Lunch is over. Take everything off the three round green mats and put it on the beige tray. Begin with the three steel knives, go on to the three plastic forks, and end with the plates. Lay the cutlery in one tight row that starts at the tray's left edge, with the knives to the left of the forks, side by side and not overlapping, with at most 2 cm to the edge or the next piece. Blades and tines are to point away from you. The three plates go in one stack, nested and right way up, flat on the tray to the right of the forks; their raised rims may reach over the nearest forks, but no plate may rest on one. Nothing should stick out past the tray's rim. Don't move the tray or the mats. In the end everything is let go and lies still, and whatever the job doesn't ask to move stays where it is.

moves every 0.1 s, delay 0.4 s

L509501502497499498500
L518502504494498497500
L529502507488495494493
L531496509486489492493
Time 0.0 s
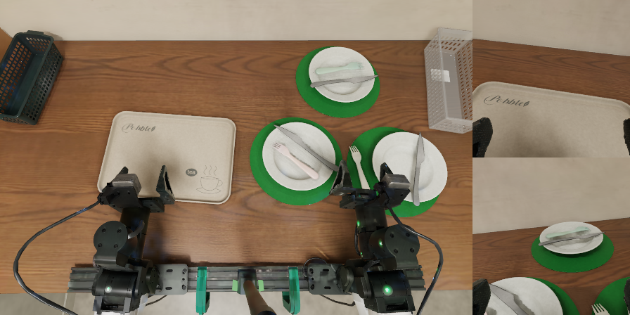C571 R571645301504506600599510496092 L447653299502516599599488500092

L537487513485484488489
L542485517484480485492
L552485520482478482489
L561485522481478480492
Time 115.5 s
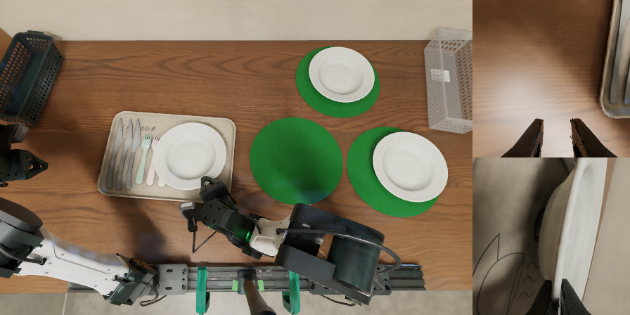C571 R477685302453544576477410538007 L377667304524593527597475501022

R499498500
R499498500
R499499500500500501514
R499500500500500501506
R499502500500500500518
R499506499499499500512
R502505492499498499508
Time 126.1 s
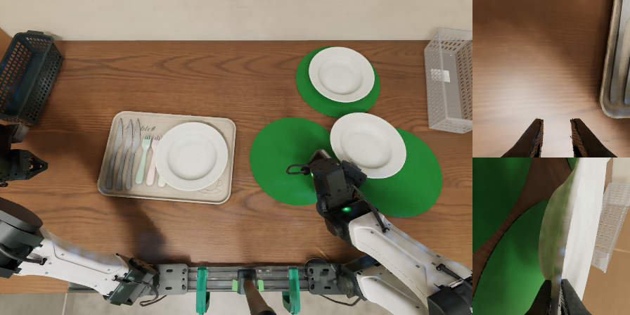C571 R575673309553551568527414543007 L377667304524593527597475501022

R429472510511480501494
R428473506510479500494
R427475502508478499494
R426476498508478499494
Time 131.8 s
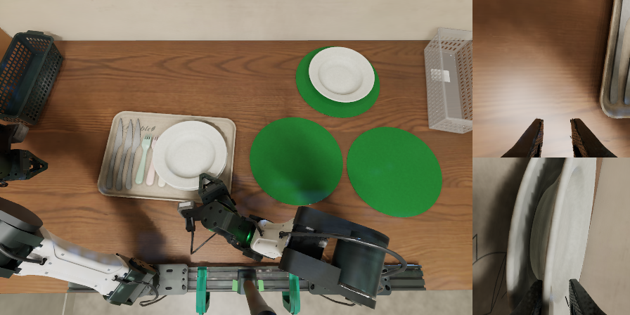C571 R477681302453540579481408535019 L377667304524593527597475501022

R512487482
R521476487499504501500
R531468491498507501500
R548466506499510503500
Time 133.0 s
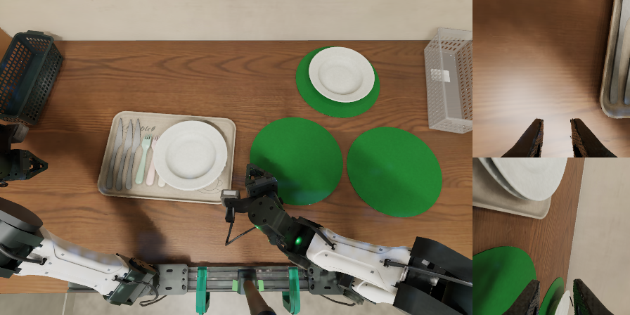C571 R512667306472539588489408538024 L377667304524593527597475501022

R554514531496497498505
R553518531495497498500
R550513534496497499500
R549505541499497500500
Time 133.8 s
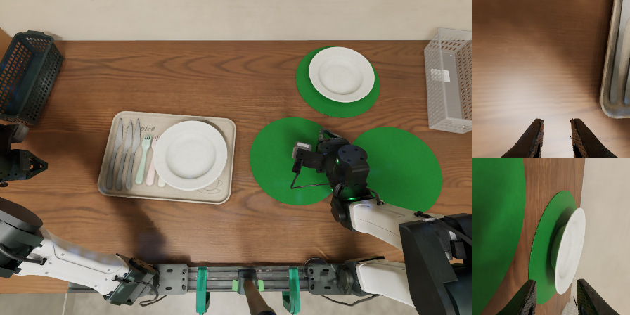C571 R562672333496542591497409542029 L377667304524593527597475501022

R520516536500499501500
R506513522500497501500
R501507511500497501500
R499502504500496501500
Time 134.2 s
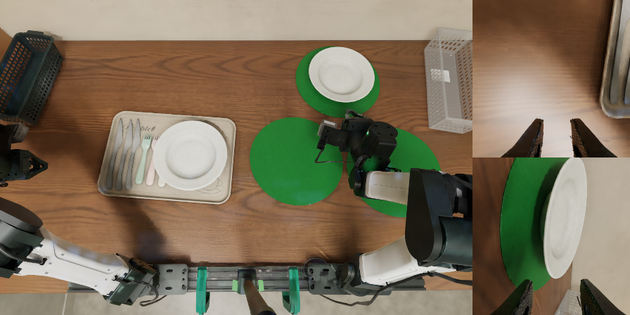C571 R581675348503541591500409542034 L377667304524593527597475501022

R499501504500496502500
R498501504500496502500
R498501503500496501500
R498503502499497501500
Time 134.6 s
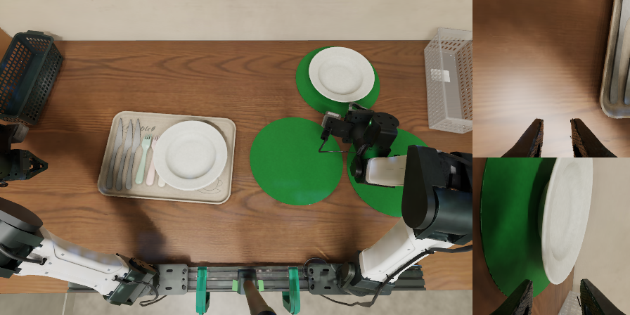C571 R584678354504541591501409541034 L377667304524593527597475501022

R499503500
R499502500
hold
hold
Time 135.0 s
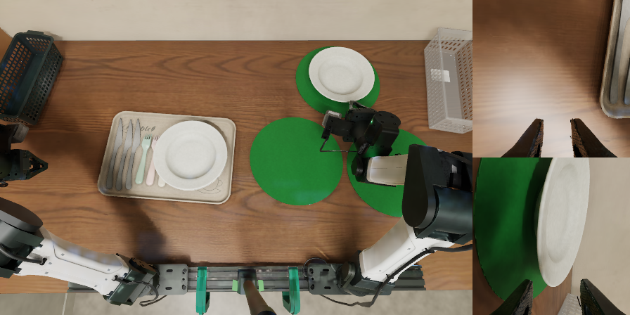C571 R584678355502541591501409541034 L377667304524593527597475501022

hold
hold
R501509502
R501518503
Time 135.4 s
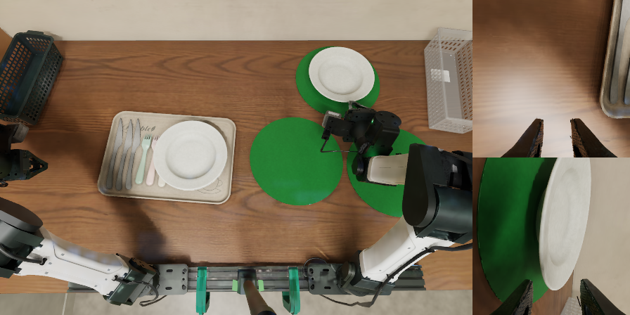C571 R584678355500541591501409541034 L377667304524593527597475501022

R501523506
R501522508
R500511513
R500503515
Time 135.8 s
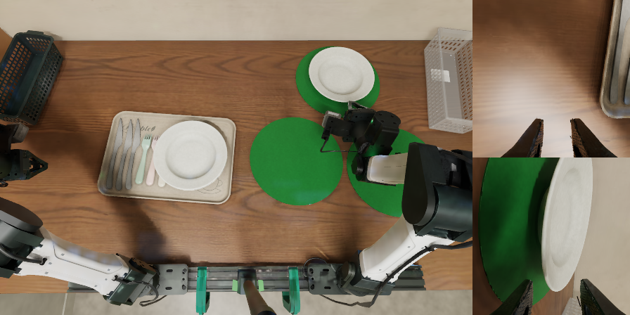C571 R584680355500542591501409542034 L377667304524593527597475501022

R500498517
R499499516
R499502515
R498503515
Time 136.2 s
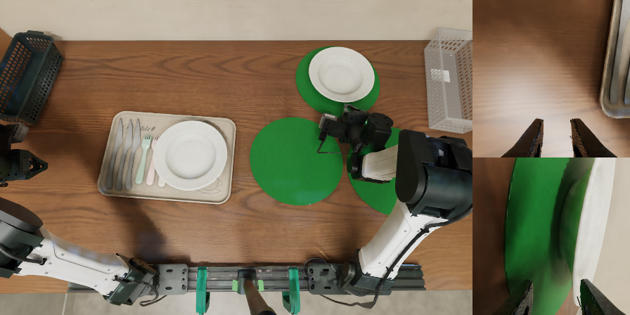C571 R584687358500543590501410543034 L377667304524593527597475501022

R497503516
R496503516
R495503510
R495502504
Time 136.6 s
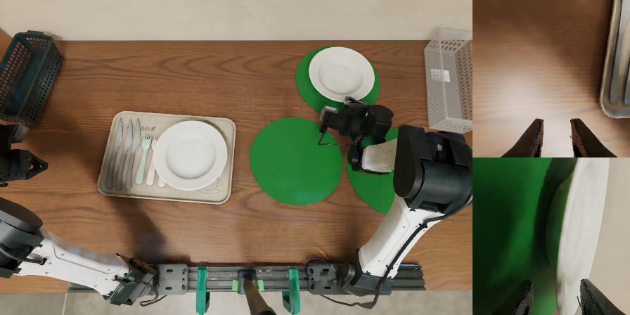C571 R585686365500541591501409541034 L377667304524593527597475501022

R495502500
R496503500
R496502500
R496502500
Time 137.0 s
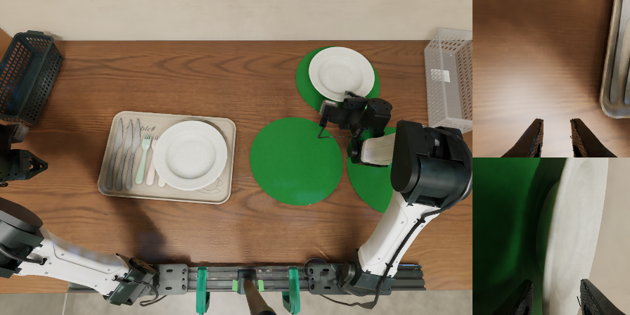C571 R586687369500541591501409541034 L377667304524593527597475501022

R496502500
R498502500
hold
hold
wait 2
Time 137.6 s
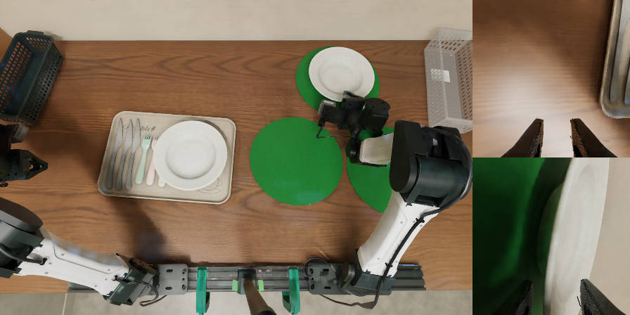C571 R585687369500541591500409541034 L377667304524593527597475501022

hold
R499500500501500501480
R499500500501500501480
R499500500501500500491
hold
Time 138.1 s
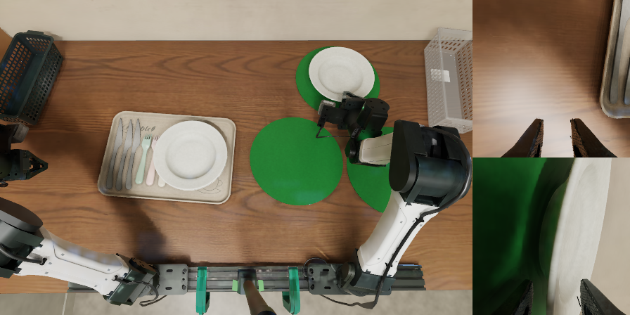C571 R585687369501542591500409542034 L377667304524593527597475501022

hold
hold
R501500499500500500486
R500501499499500500486
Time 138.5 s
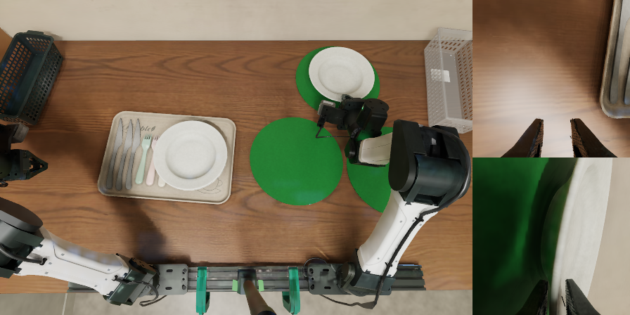C571 R584688369501541591501409541014 L377667304524593527597475501022

R500501499499500500493
R501500499500500500493
R500501499500500500493
R500499499
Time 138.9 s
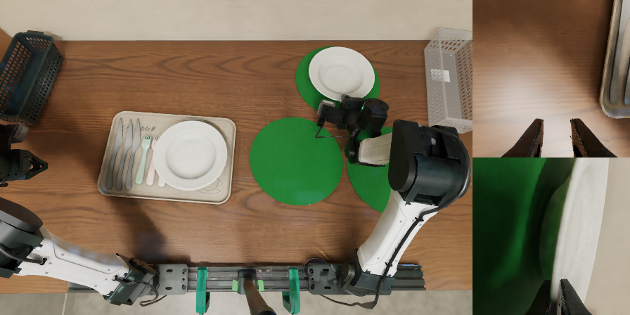C571 R584687369501541591501409541008 L377667304524593527597475501022

R501497499
R500488499
R500480499
R500469499500499500493
R499461499
R487450493503495500493
R476441488505493499494
R457439479507490499494
R442438475510488499494
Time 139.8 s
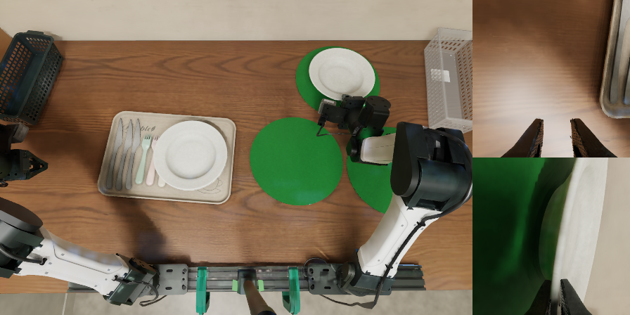C571 R584685368500545589502411545007 L377667304524593527597475501022

R436442473512488500494
R438447472513490500494
R441455471512492501494
R444459470511494501494
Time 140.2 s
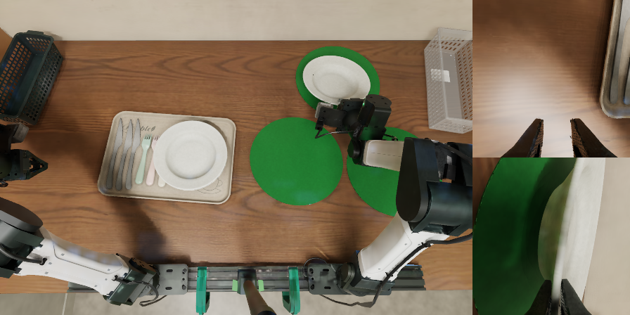C571 R573679359494552585498415552007 L377667304524593527597475501022

R445459471511495502494
R445457471511496503494
R446459471511497504494
R446461471510497504494
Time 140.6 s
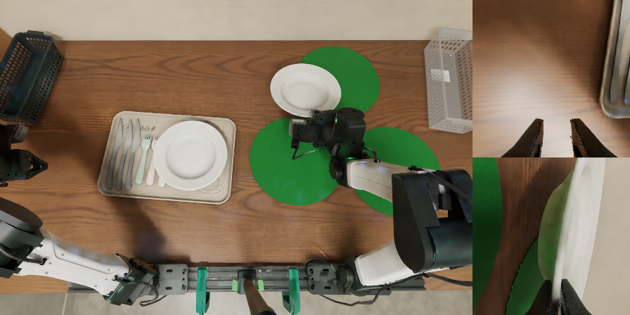C571 R553675347482551584491414551007 L377667304524593527597475501022

R447464471510498504494
R448464471509499505494
R448464471509500506494
R448462472509500507494
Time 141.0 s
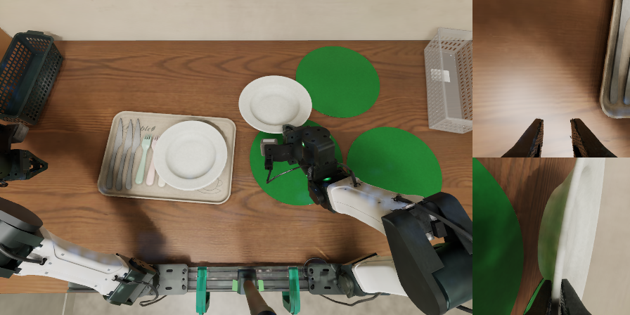C571 R531672334473551582484414548007 L377667304524593527597475501022

R446459476510500509494
R440457476510498510494
R426464470507492511494
R426473469505492510494
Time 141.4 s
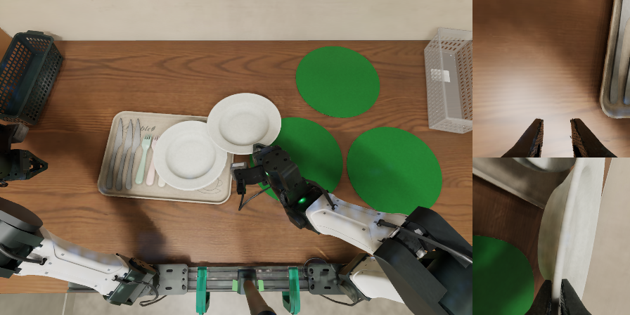C571 R510672318467552579476415546007 L377667304524593527597475501022

R445485481505497509494
R457492489506500509494
R474495501506503509494
R484493507506504509494
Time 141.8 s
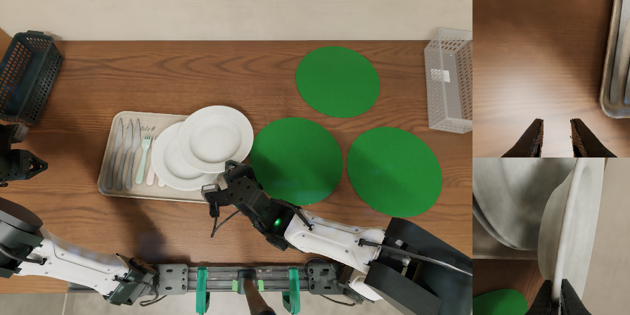C571 R489670304457550575472413541007 L377667304524593527597475501022

R491493510506505508494
R493497508505504506494
R496497507504503504494
R497497505503503503494
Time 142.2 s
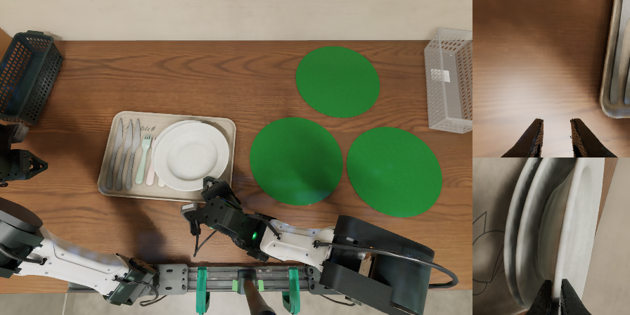C571 R480676299453549573472413539007 L377667304524593527597475501022

R498499504502502503494
R499501504502502502494
R499500503
R500499502
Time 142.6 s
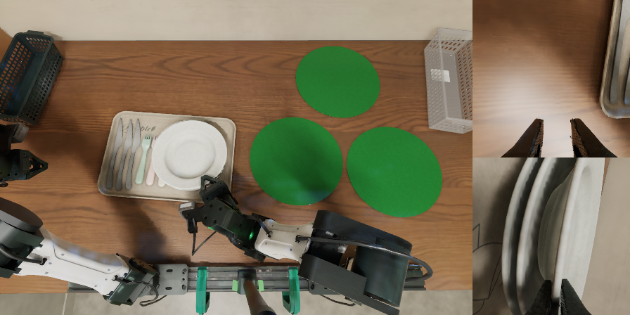C571 R478678300452544576476410537007 L377667304524593527597475501022

R500498502
R500498502
R500498502
R500498502
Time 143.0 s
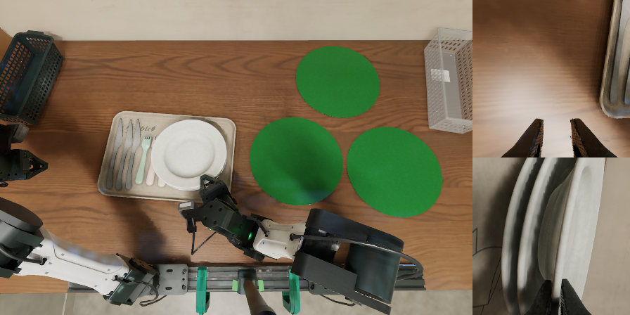C571 R477679301452543577478410536007 L377667304524593527597475501022

R500498502
R500498502
R500498502
R500498502
R500498502
R500498502
R500498502
R500498502
R500498502
R500498502
R500498501
R500498501
R500498501
hold
R499498500
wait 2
R500498501
R500498501
R499498500500500501514
R499499500500500501506
R499499500500500500509
hold
R502499493
R506497487
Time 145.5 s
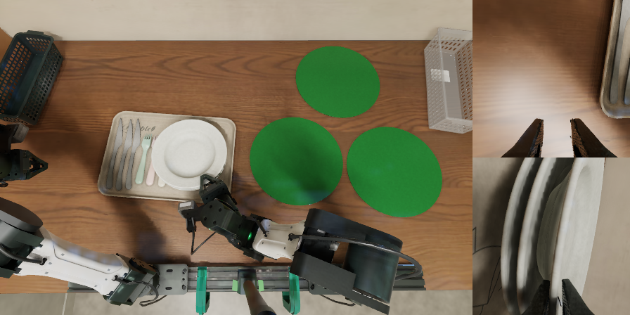C571 R478679301453542578478409536016 L377667304524593527597475501022

R510495483
R513494478
R515489479499499500510
R516487482499499500510
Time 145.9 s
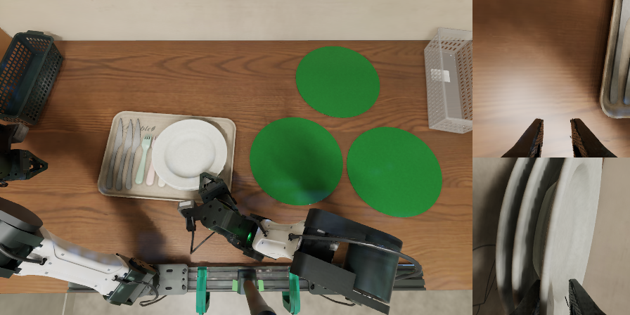C571 R478678302454542578478409536018 L377667304524593527597475501022

R518470488499500501539
R519458493499500500535
R519453495499499501540
R515454498499499502529
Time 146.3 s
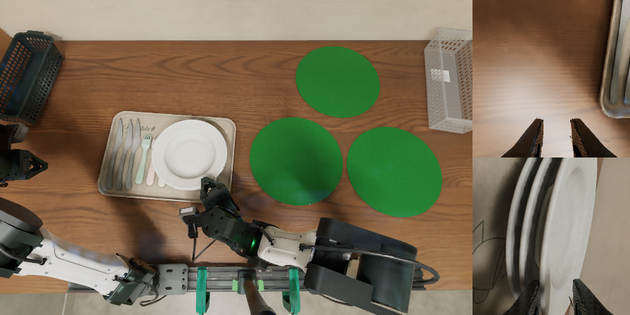C571 R480674297453541578478409535028 L377667304524593527597475501022

R507471499499498502516
R502485500
hold
R501504497498497498500
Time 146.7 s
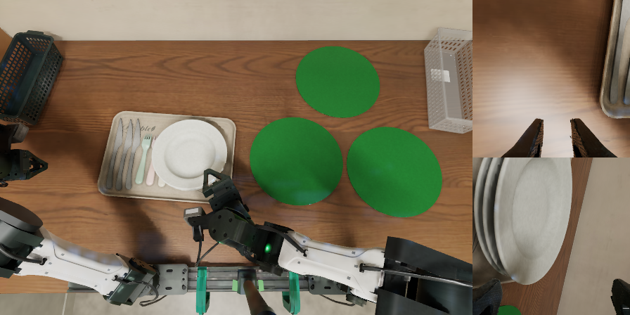C571 R486660295454542578477409536089 L377667304524593527597475501022

R501504497498497499500
R500503498498497499500
R500502498
R501502498
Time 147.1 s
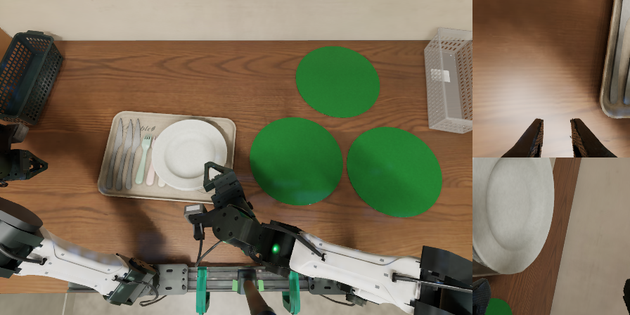C571 R486655295453540579480408535091 L377667304524593527597475501022

R501502498
R502502499
R502503500
R502503500
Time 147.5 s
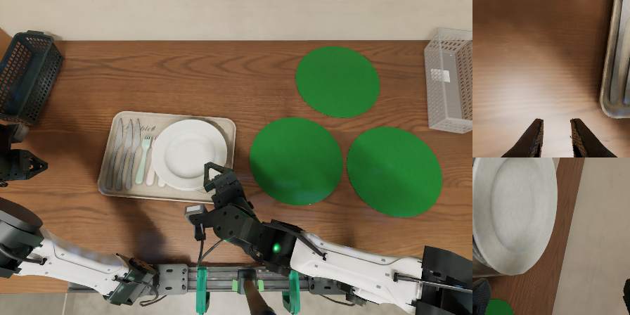C571 R486656295452542577479409536091 L377667304524593527597475501022

R502503500
R502503500
R502503500
R502503499
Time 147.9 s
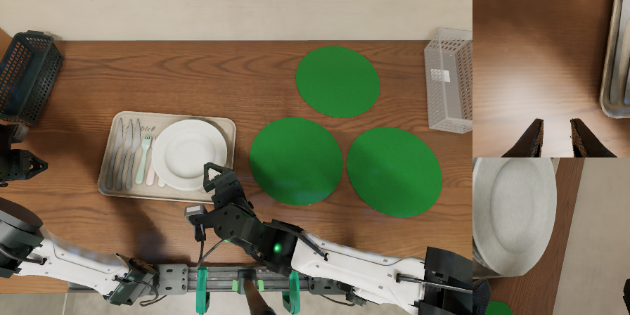C571 R486655295451542577479409536091 L377667304524593527597475501022

R502503499
R502503499
R501502500
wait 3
L500500500500500500540
L500500500500500500540
L500500500500500500540
L500500500500500500532
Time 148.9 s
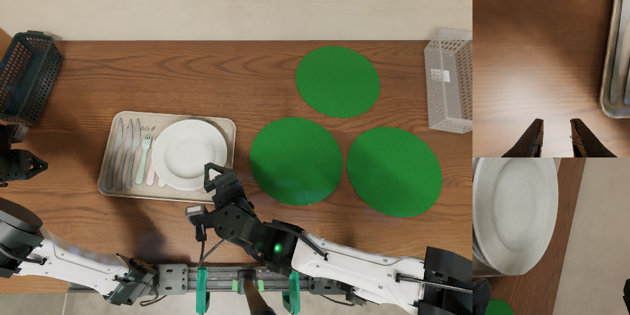C571 R486656295452542577479409536091 L377667304524593527597475501022

L500500500500500500520
L500500500500500500505
hold
hold
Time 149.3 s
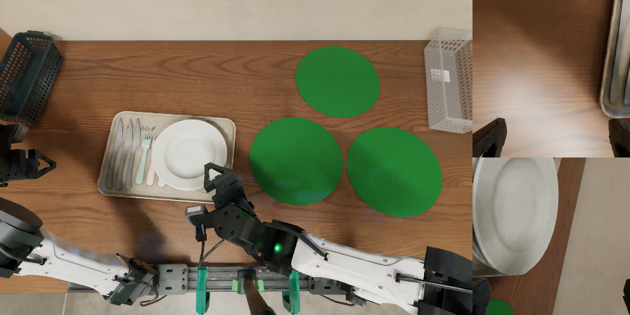C571 R486656295452542577479409536091 L377667304524593527597475501080

hold
hold
hold
hold
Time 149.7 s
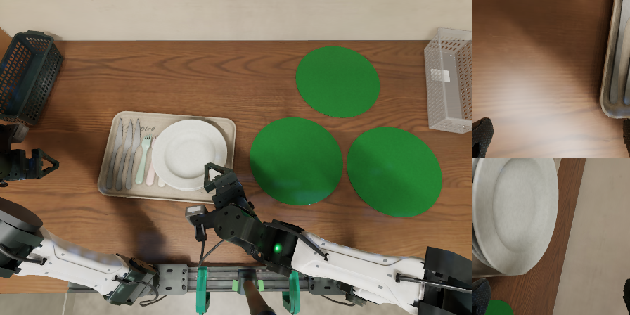C571 R486656295452542577479409536091 L377667304524593527597475501091

hold
hold
hold
hold
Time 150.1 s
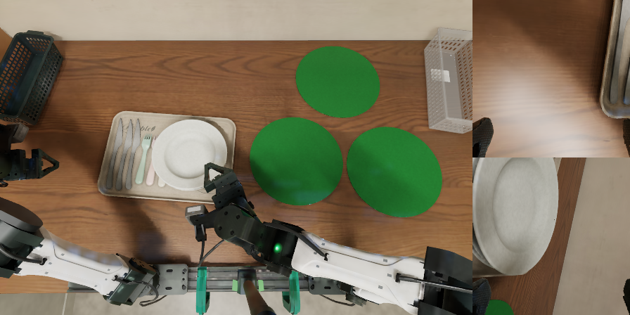C571 R486656295452542577479409536091 L377667304524593527597475501091

hold
hold
hold
hold
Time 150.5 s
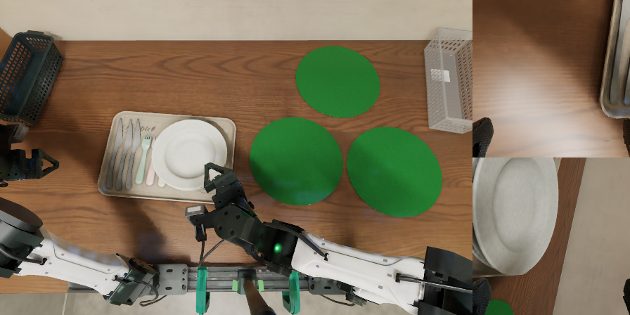C571 R486656295452542577479409536091 L377667304524593527597475501091

hold
hold
hold
hold
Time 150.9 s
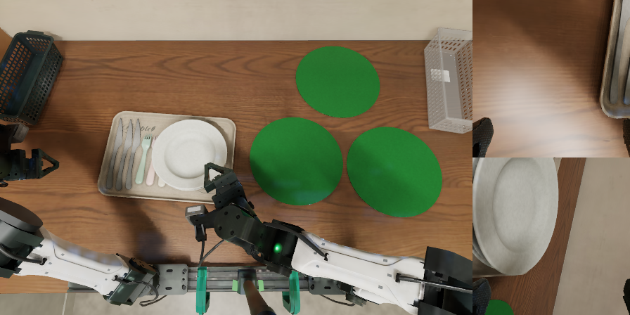C571 R486656295452542577479409536091 L377667304524593527597475501091

done
